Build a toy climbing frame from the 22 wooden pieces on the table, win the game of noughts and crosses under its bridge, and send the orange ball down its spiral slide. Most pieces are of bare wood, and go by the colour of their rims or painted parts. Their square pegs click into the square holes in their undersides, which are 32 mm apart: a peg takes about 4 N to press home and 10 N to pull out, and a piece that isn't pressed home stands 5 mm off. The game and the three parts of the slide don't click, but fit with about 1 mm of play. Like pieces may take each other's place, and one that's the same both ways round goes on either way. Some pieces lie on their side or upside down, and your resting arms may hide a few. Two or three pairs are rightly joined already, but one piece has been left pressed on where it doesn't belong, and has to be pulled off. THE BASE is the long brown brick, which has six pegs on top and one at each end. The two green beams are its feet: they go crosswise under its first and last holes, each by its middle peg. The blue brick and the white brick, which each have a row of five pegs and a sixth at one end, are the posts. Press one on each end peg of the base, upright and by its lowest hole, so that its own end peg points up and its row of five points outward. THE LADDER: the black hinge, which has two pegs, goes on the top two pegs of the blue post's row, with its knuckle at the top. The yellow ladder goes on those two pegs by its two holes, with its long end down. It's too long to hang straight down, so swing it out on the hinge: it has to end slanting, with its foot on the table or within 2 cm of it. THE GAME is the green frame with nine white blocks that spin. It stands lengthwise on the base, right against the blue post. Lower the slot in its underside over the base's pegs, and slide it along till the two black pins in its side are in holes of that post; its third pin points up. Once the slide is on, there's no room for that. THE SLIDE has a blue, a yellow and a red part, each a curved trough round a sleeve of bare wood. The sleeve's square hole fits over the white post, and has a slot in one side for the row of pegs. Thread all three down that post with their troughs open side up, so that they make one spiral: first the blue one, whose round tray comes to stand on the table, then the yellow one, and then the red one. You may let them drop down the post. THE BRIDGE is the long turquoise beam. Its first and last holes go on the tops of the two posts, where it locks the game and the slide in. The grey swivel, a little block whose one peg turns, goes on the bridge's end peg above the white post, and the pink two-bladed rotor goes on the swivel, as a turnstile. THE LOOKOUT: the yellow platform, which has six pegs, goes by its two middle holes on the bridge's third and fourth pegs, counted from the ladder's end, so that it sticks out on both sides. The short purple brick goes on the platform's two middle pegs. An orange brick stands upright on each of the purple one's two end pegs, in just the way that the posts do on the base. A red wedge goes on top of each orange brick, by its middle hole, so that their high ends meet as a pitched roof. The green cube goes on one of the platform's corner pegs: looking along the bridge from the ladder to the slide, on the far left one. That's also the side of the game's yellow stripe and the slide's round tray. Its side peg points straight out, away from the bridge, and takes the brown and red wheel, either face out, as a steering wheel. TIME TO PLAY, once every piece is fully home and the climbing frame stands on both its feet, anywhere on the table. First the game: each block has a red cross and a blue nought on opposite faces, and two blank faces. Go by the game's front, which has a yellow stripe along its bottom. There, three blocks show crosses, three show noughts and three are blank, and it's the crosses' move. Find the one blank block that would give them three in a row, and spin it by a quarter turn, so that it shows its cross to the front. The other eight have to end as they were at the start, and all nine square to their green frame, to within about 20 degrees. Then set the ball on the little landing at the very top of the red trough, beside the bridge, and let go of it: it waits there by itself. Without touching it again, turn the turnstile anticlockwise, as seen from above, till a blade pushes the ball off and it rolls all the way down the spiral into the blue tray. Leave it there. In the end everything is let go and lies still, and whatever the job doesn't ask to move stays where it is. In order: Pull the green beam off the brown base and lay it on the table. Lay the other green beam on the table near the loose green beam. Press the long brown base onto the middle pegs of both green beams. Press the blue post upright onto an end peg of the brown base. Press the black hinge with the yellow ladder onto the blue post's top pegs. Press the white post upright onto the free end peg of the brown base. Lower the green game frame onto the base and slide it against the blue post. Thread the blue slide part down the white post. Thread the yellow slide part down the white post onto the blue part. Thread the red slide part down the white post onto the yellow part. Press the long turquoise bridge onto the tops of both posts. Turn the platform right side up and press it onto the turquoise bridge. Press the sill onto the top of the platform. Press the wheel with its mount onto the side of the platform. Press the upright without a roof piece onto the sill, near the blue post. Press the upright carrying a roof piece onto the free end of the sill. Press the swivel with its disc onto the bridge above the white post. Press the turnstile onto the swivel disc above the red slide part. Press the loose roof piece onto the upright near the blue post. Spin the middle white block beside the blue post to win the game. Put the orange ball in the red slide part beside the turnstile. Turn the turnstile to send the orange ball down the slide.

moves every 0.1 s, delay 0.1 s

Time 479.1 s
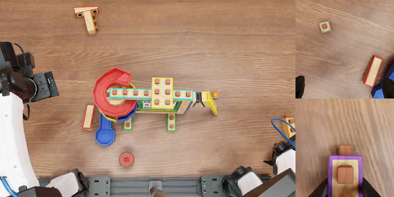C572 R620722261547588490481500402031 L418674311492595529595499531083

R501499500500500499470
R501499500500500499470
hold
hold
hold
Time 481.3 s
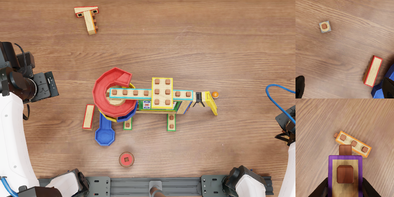C572 R610683289546586523554494416031 L418674311492595529595499531083

R473457523502473497490
R471457521502472497490
R469458518502472497490
R468458516503472497490
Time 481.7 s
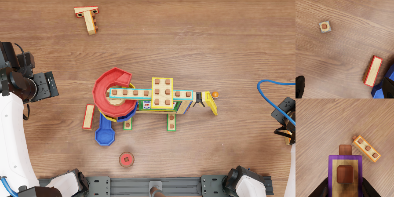C572 R602672294540585534575491434031 L418674311492595529595499531083

R467460513503472497490
R466461511502472497490
R466465510501472498490
R467468510501472498490
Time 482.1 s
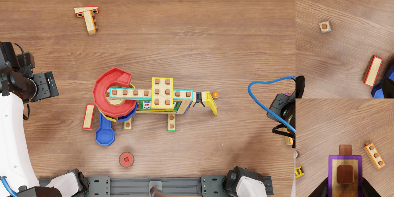C572 R592662297532584543589488457031 L418674311492595529595499531083

R466474511499472499490
R465477512498472499490
R465478512499472500490
R465479512499472500490
